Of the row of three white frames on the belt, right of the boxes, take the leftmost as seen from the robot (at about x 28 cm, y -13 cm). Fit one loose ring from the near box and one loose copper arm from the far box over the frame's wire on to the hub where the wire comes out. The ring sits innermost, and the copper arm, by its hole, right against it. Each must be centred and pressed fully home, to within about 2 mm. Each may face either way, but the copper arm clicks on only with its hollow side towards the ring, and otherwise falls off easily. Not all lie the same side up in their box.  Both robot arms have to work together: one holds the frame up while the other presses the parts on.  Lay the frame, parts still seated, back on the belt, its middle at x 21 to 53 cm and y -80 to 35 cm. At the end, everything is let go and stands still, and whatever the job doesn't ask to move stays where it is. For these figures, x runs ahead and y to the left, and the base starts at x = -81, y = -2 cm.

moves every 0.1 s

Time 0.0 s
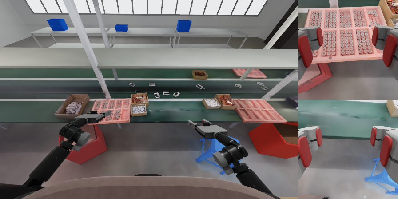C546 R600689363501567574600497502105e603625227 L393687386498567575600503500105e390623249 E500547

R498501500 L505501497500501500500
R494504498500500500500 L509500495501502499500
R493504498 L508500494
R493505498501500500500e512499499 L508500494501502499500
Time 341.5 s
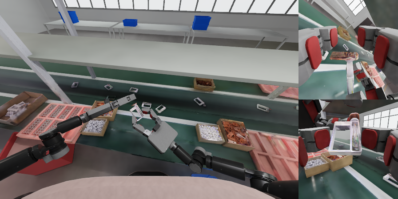C547 R483630343426483565566503575033e609621259 L474615363576511564550428453046e359608249 E500547

B502502521
B502501521
B502501521
B502501521
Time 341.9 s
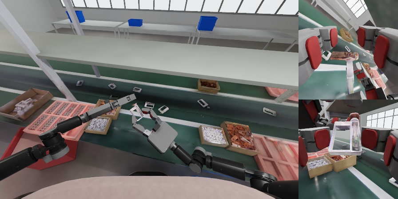C546 R482628345426483565566503575033e608619261 L473613365576511564550428453046e358606251 E500547

B502502521
B503502521
B503502520
B503502520
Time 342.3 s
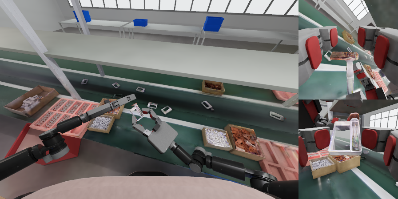C546 R482628345426483565566503575033e608619261 L473613365576511564550428453046e358606251 E500547

B502501520
B502501515
B502501510
B502501505
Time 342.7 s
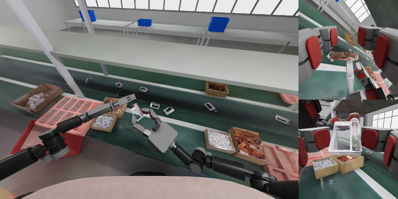C547 R479631339426483566566503575033e605622254 L471616358576511563550428453046e355609245 E500547

hold
hold
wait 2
R502501500
R503502500
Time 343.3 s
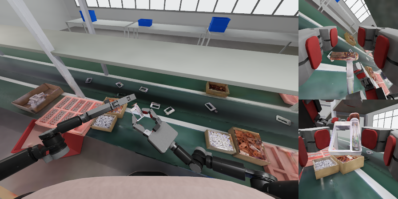C547 R479631339427483566566503575033e606622254 L471616358577511563550428452046e355609245 E500547

R506503501500501500500
R509504501
R511504500499501499500
R513505500
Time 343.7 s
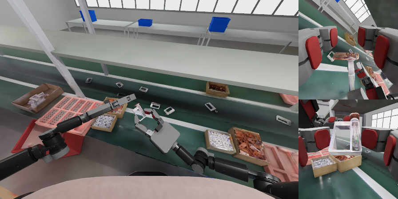C547 R484632339427484567567503574033e608622253 L471616358577511563550428452046e355609245 E500547

R511505500499501500500
R510504501
R512504502499502499500
R513505502
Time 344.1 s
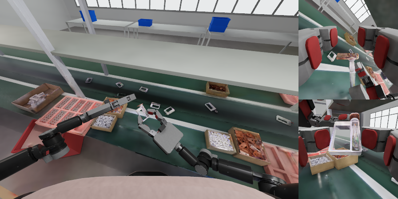C547 R489634340429485569569504572033e612622251 L471616358577511563550428452046e355609245 E500547

R510503501499501500500
R510503502498501500500
R512504503498502499500
R513504503
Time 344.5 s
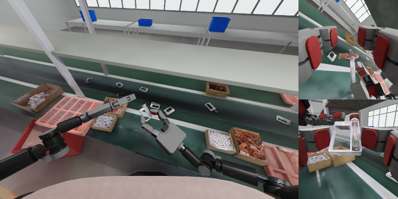C547 R493635341430488570571505571033e615622249 L471616358577511563550428452046e355609245 E500547

R513504503499502500500
R509503502
R509503502498501499500
R512504504498502499500
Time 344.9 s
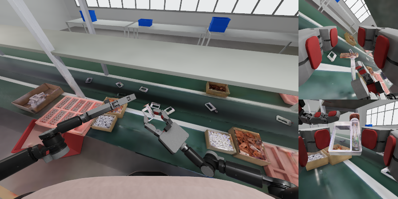C547 R498636342432490572572506569033e618621248 L471616358577511563550428452046e355609245 E500547

R514504503499502499500
R513504503498502499500
R513504503498502499500
R508502502
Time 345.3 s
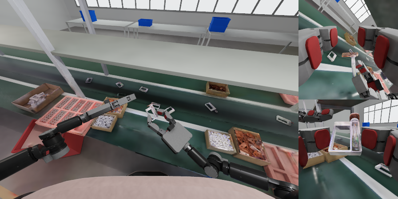C547 R504638344434492575574507567033e621621246 L471616358577511563550428452046e355609245 E500547

R509503502499501500500
R512503503498502500500
R513504504498502499500e505501490
R513503504499502499500
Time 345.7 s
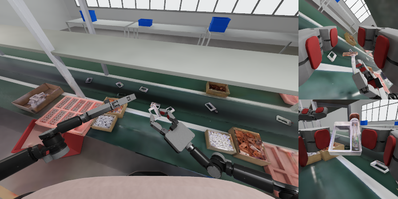C547 R509639345436494577576508564033e624620243 L471616358577511563550428452046e355609245 E500547

R513503504499503499500
R509503502
R509503502498501500500
R512503503498502499500
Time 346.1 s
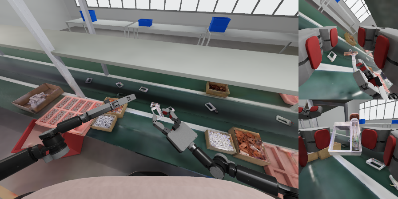C547 R513640346438496578578508562033e626620241 L471616358577511563550428452046e355609245 E500547

R513503503
R513504504499502500500
R513504504498503499500
R509503502
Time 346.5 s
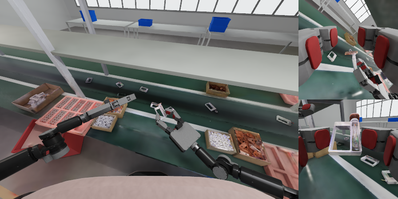C547 R518641348441499580580508559032e628619239 L471616358577511563550428452046e355609245 E500547

R509503502499501500500
R512503503498502500500
R513503504
R513504503498502499500
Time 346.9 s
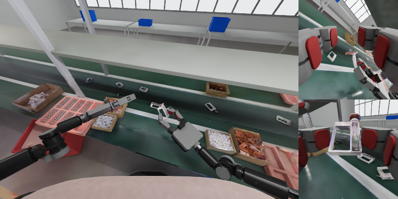C547 R524642349443501582582509557032e630618238 L471616358577511563550428452046e355609245 E500547

R513504503498502498500
R509501503
R509503503499502500500
R512504503498502500500
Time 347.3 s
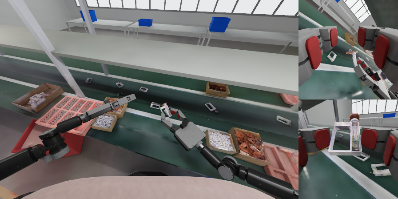C547 R528643351445503583583510555032e632617236 L471616358577511563550428452046e355609245 E500547

R513504503498502499500
R513503504
R513503503499502499500
R509503502e501500494
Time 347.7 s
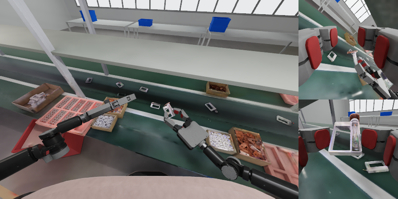C547 R534644352447506585585509552032e634616235 L471616358577511563550428452046e355609245 E500547

R509503502498502500500
R512503504498502500500
R513503504499502499500
R513503503499502499500
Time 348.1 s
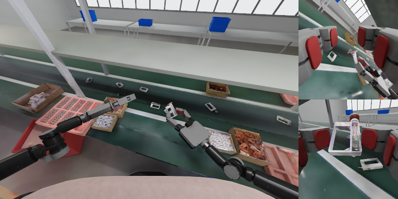C547 R539645354450508586586510549032e635616233 L471616358577511563550428452046e355609245 E500547

R513504503498502500500
R509503502
R509502502499502499500
R512503504498502499500
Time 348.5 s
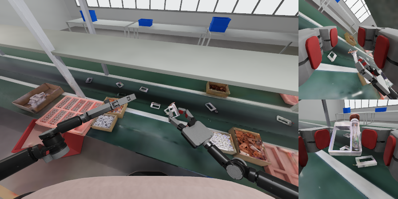C547 R543647355452511587588510547032e637615231 L471616358577511563550428452046e355609245 E500547

R513504504498502500500
R513503503499502499500
R513503503498502499500
R509503503
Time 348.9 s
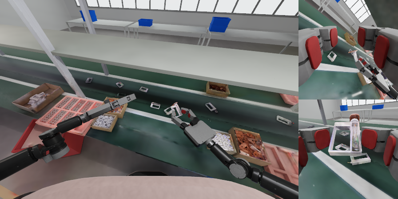C547 R548648357455513588589511544032e638614230 L471616358577511563550428452046e355609245 E500547

R509503503499502500500
R512503503499502499500
R513503503499502499500
R513504504498502499500
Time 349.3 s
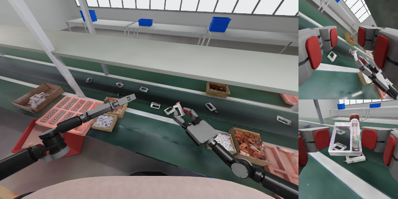C547 R553649358458515589591511541032e639613229 L471616358577511563550428452046e355609245 E500547

R513504504498502499500
R509502503
R509503502499502500500
R512504503498503499500
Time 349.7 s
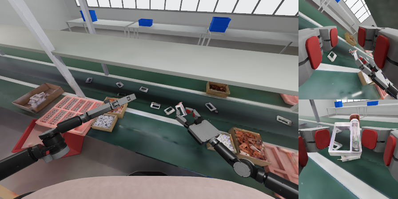C547 R558650360461518590592510538032e640612228 L471616358577511563550428452046e355609245 E500547

R513504504498502499500
R513504504498502500500e504497502
R513504504498502499500
R508504503
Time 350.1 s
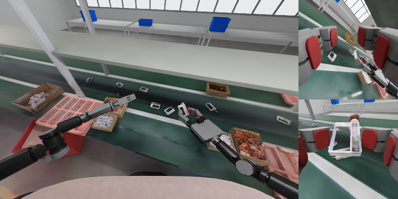C547 R563652361463521591593511535033e640612227 L471616358577511563550428452046e355609245 E500547

R509503503499502500500
R511504503498503499500
R512504504498502499500
R513504504499502500500e502499500
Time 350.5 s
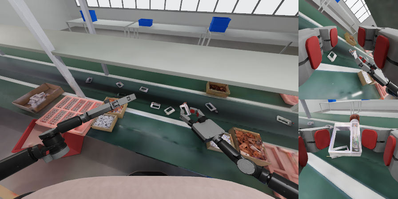C547 R568653363466523591594511532033e640612225 L471616358577511563550428452046e355609245 E500547

R513504504499503499500
R509503503
R509503503498502500500e501499500
R511504504
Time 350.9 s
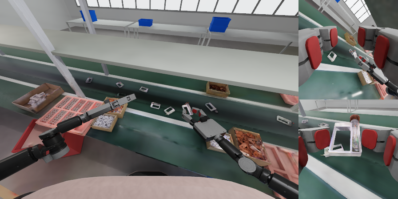C547 R573655365470526592595510528033e639612224 L471616358577511563550428452046e354609245 E500547

R512504504498502500500
R513505505498503499500e494504494
R512504505498503500500
R508503503
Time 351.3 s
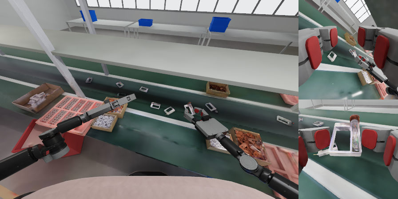C547 R578656366473528592596510525033e639613224 L471616358577511563550428452046e354609245 E500547

R509503502499501500500
R512504503499502499500
R513505504498503499500e496503498
R512504504498502499500
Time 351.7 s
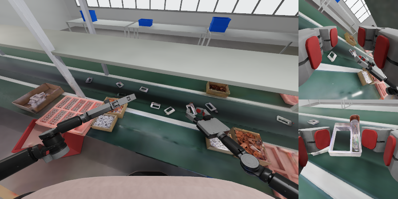C547 R583658368476531592597509522033e639613224 L471616358577511563550428452046e354609245 E500547

R512504504498502499500
R509503503
R508502503499502500500
R511504504498502500500
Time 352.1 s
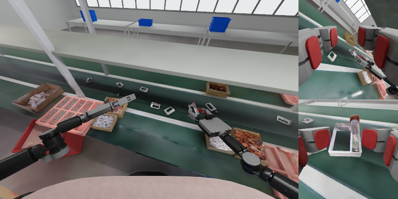C547 R588659370480533592598509518033e640612225 L471616358577511563550428452046e355609245 E500547

R512505505498502500500
R512504504499502499500
R512504504498502499500
R509503503
